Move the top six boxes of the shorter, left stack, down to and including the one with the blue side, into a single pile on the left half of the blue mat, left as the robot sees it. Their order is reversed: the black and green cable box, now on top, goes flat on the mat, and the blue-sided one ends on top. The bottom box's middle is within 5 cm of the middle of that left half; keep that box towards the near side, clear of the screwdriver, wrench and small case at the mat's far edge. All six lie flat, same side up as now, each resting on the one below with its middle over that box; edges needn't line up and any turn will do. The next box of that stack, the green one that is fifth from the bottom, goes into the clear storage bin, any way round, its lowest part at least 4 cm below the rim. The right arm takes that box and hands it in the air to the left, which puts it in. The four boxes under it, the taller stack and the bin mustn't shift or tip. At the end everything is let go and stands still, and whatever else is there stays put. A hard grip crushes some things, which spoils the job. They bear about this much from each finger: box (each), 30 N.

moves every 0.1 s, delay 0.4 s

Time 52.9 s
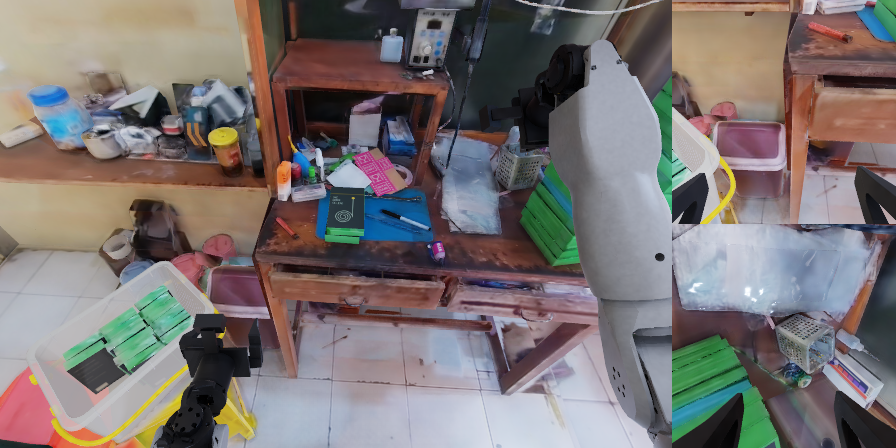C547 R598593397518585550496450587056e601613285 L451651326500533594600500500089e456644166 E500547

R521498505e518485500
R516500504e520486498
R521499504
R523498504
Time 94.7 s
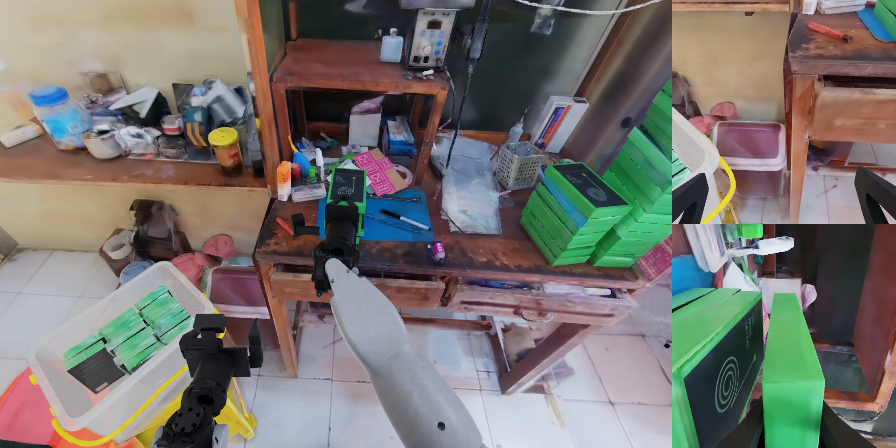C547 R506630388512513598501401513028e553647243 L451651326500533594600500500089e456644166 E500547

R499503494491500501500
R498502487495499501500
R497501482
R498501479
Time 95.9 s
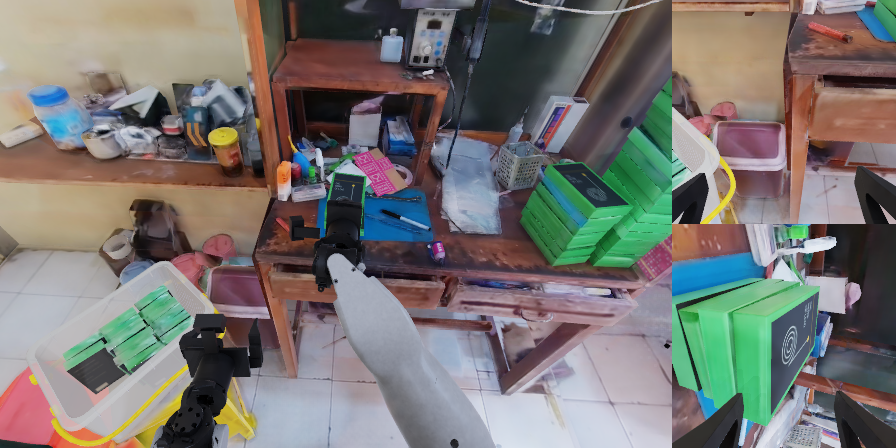C547 R508626376510539592505408538057e556648242 L451651326500533594600500500089e456644166 E500547

R535490509493500498500
R524493506496500499500
R523493506496500499500
R526494506493499499500
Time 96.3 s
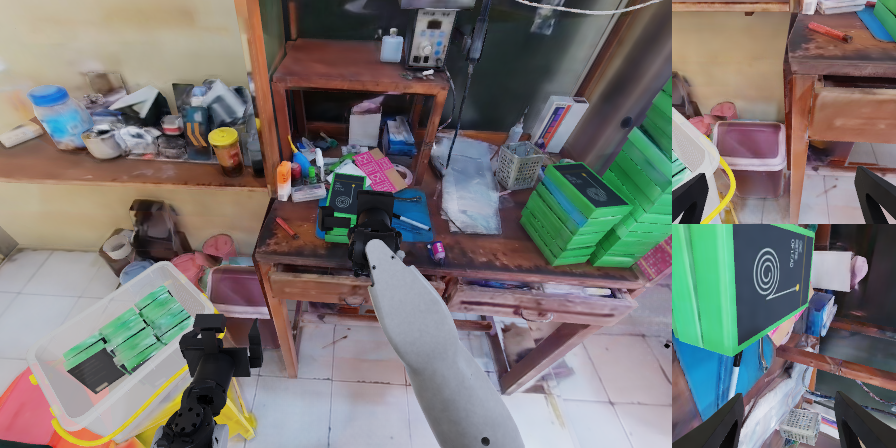C547 R522622377512544589503410544057e562648243 L451651326500533594600500500089e456644166 E500547

R533493508491499499500
R527492507496500499500
R525491507496500499500
R526493506493499499500
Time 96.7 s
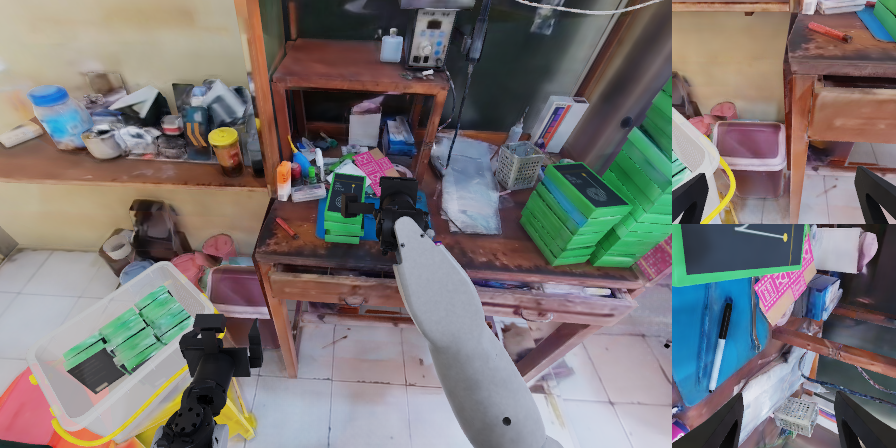C547 R532619380513550585502414551057e567646249 L451651326500533594600500500089e456644166 E500547

R533493508491499499500
R527491508496500499500
R526492508496500499500
R527495506493499499500
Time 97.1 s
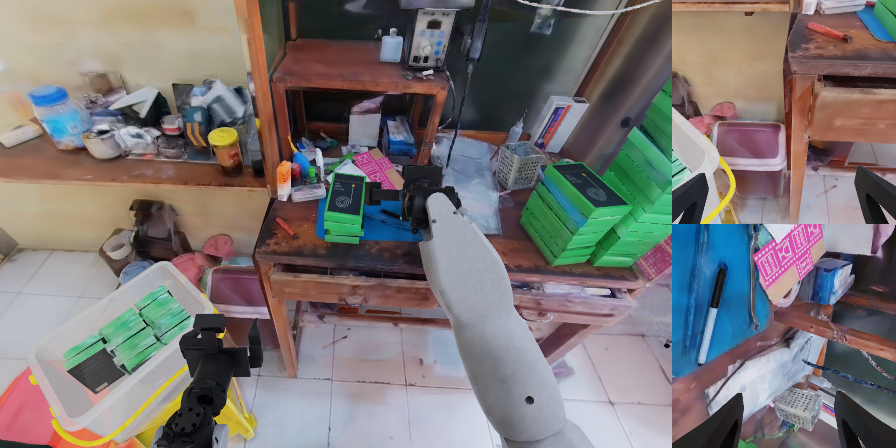C547 R543616382513557581501418558057e572643255 L451651326500533594600500500089e456644166 E500547

R533496508491500498500
R527494507495501498500
R526490507496500499500
R529494506493499499500
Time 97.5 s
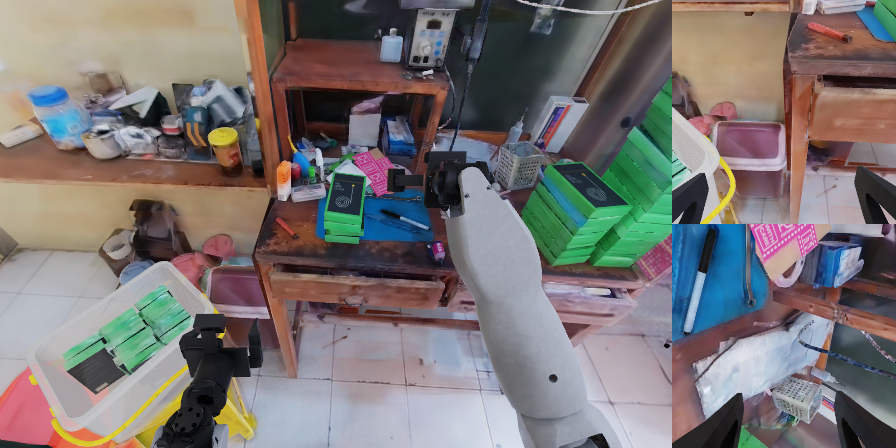C547 R554612385513563577500423564057e577640260 L451651326500533594600500500089e456644166 E500547

R534493508491499499500
R526495507495501499500e519488512
R527490507496501499500e520486513
R529494506493499498500
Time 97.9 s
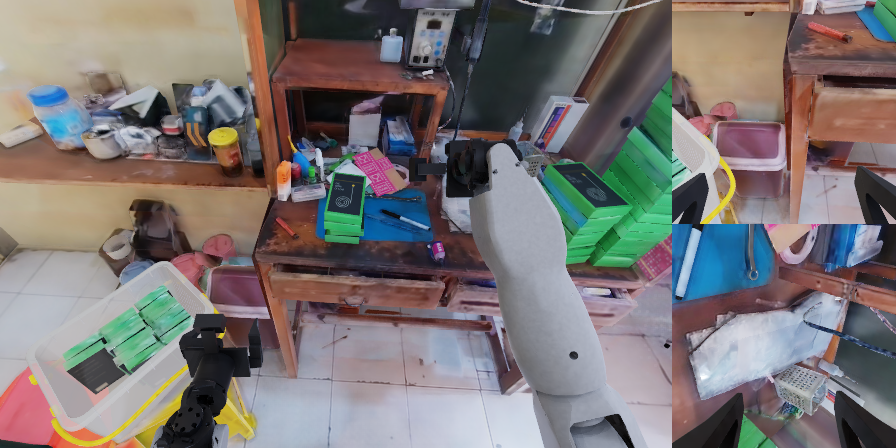C547 R564610387514569571498429570057e582636266 L451651326500533594600500500089e456644166 E500547

R535492508491499498500
R526494506495501499500
R527490506496501499500
R529493506493500499500e522481512
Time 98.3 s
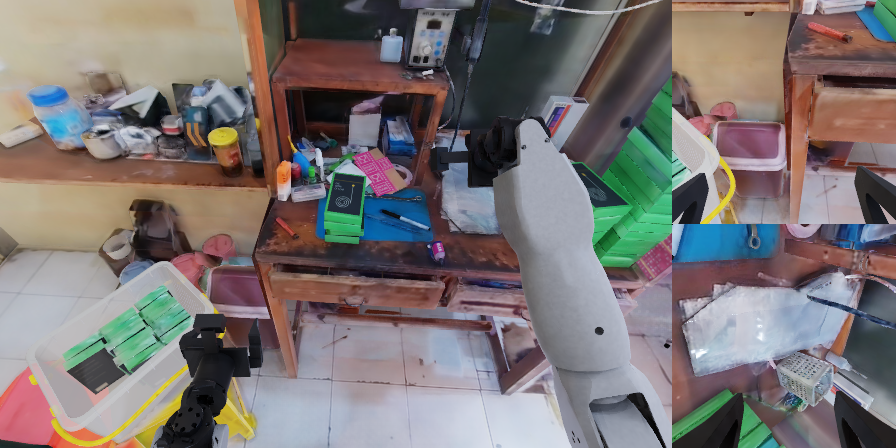C547 R575608390515575565497435576057e589631271 L451651326500533594600500500089e456644166 E500547

R534493508491499499500e527476515
R530492506495501498500
R530489506496501499500
R530494506494500499500
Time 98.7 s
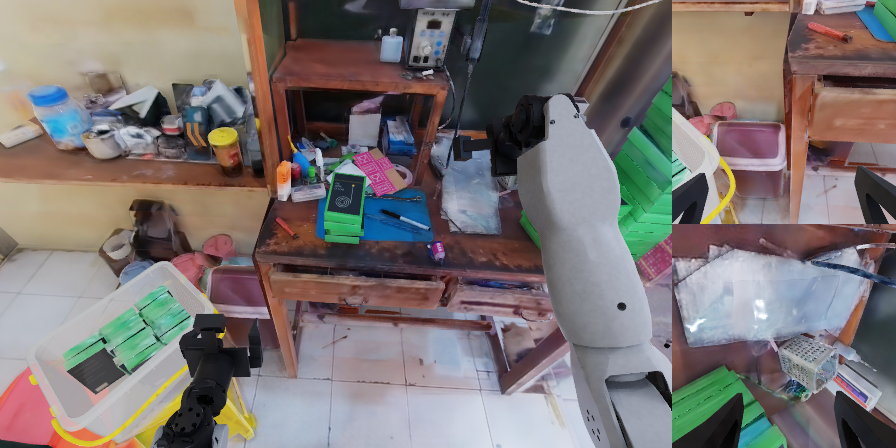C547 R586605393516580558496442581057e594625276 L451651326500533594600500500089e456644166 E500547

R534496508493499499500e524477510
R525497505496500499500e524482505
R531492505498501499500
R533496507497501499500
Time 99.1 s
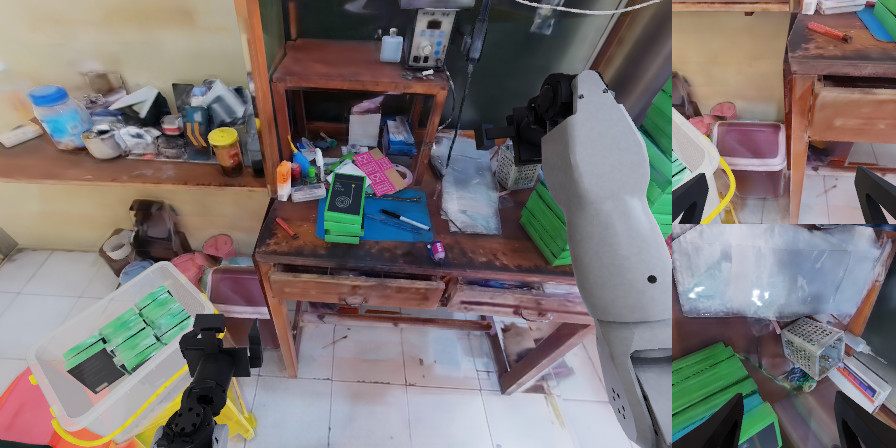C547 R597602396518584552495448585057e601619280 L451651326500533594600500500089e456644166 E500547

R534499509497500500500
R524498506e520485501
R522498504e522485499
R525498503
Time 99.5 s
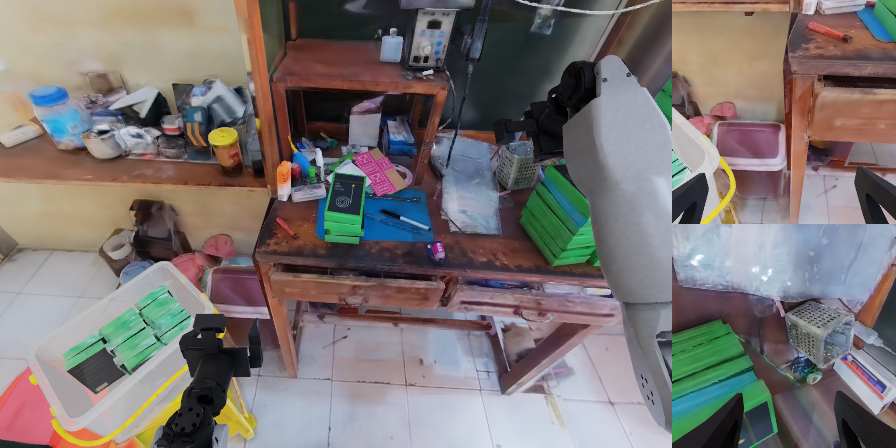C547 R607601398519586547495454588057e608612282 L451651326500533594600500500089e456644166 E500547

R523499504
R517500503
R512500502e513490499
R510500502e515489498
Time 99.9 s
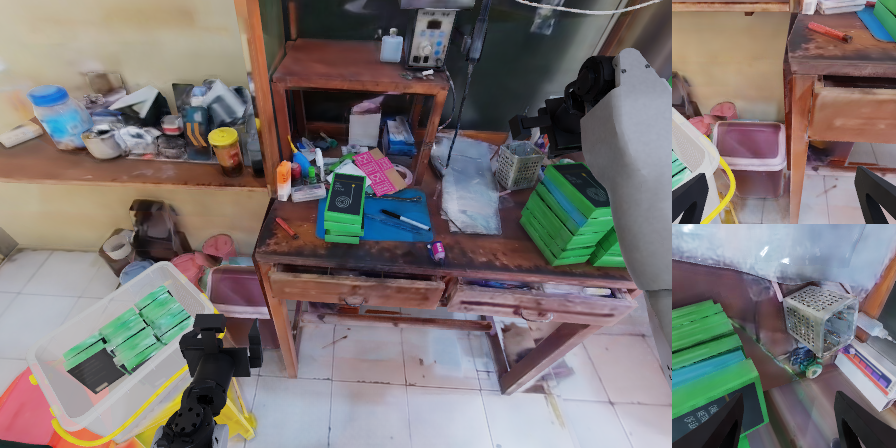C547 R617601401519587545494455589057e614607283 L451651326500533594600500500089e456644166 E500547

R512498500
R510499500
R507500501
R508501501
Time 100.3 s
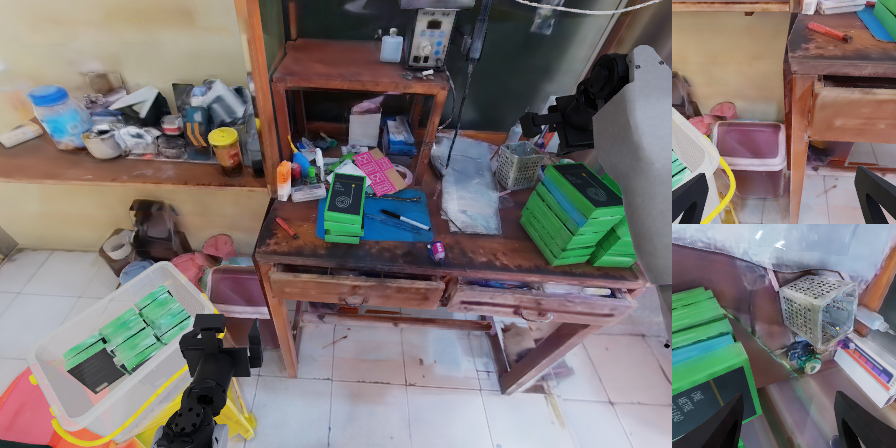C547 R621601403518587545494455589057e616605283 L451651326500533594600500500089e456644166 E500547

R508500501e512490498
R506500500e514490497
R509497498
R506498498
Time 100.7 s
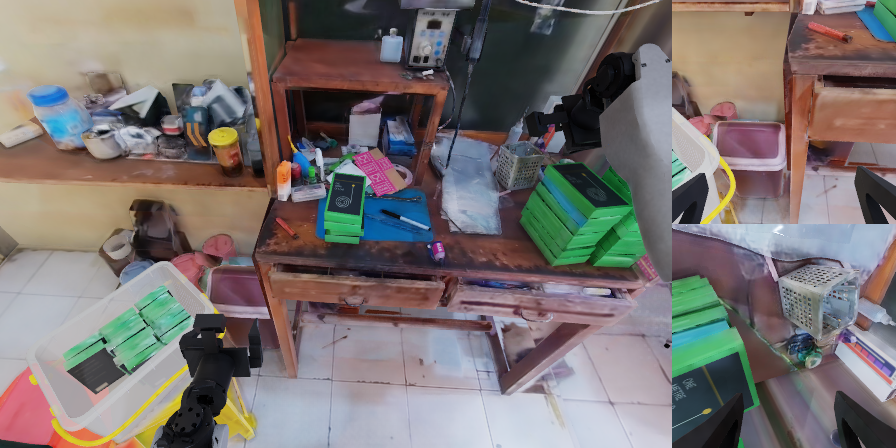C547 R625601404519587545495455589057e619603283 L451651326500533594600500500089e456644166 E500547

hold
hold
hold
hold
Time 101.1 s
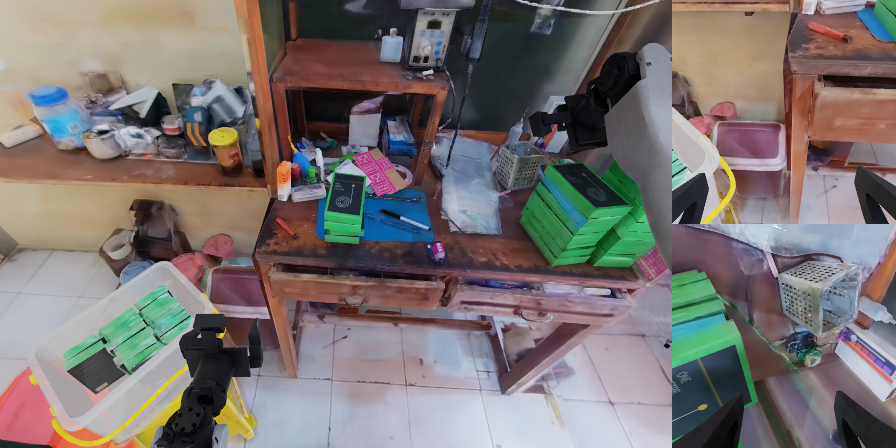C547 R627601404519587545494455589057e622601282 L451651326500533594600500500089e456644166 E500547

hold
R503502506
R505504513
R508508522499500500500
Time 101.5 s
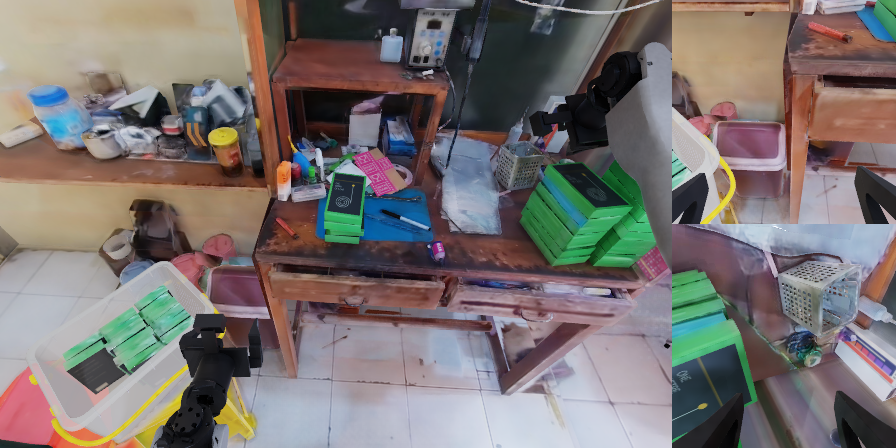C547 R626601404519587545494455589057e622600283 L451651326500533594600500500089e456644166 E500547

R507511528
R503517521e493489512
R500520510e499497503
R501520500
R503523494
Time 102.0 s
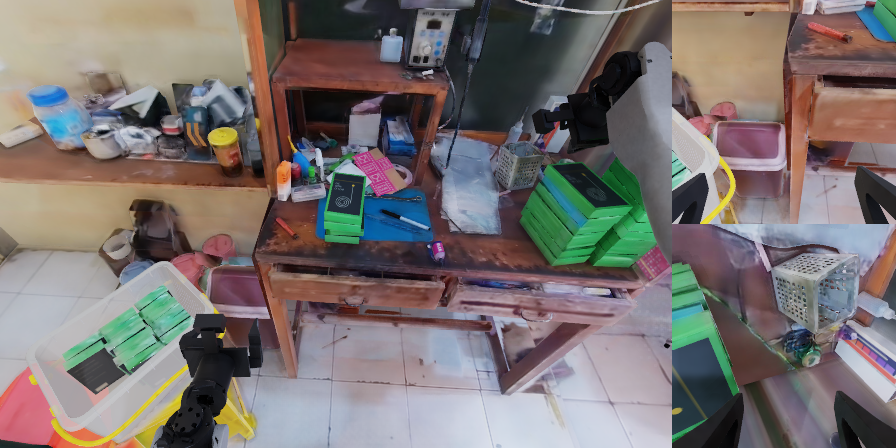C547 R631604410518588544496456590057e621598285 L451651326500533594600500500089e456644166 E500547

R503517485
R504508479
R504498477
R506500476
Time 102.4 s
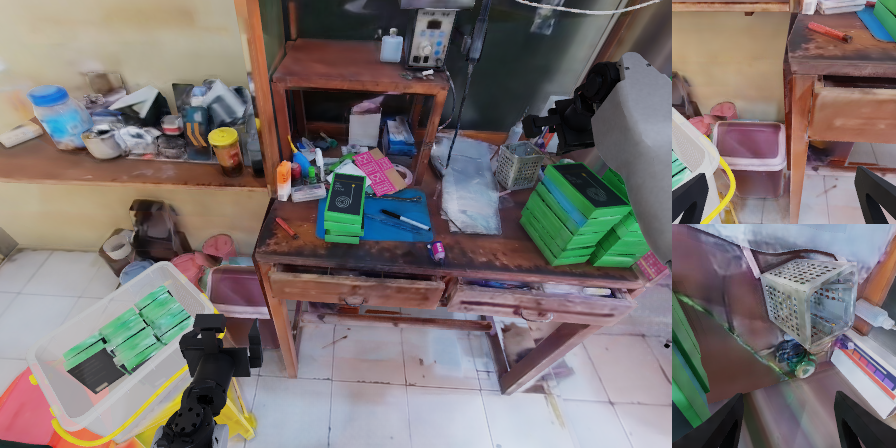C547 R630610414518587545494455589057e620597287 L451651326500533594600500500089e456644166 E500547

R506501476
R504502475e522502479
R503499480e520497484
R506493485
